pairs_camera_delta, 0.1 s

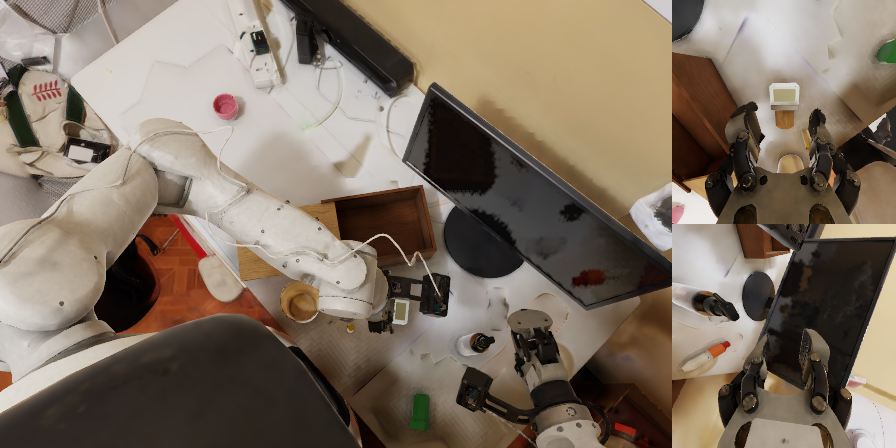R 286 153 813, -11 -70 71, -4 -71 -71, 43. L 99 155 972, 34 30 89, -13 95 -28, 65. Camera 1041, 0 -27 -96

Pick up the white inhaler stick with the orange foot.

R: position x=+6 y=+8 z=+9 rotation rx=-1.9 ry=-3.2 rz=+5.6 grip=+1 | L: position x=+0 y=+0 z=+0 rotation rx=+0.0 ry=-0.1 rz=-0.1 grip=-1
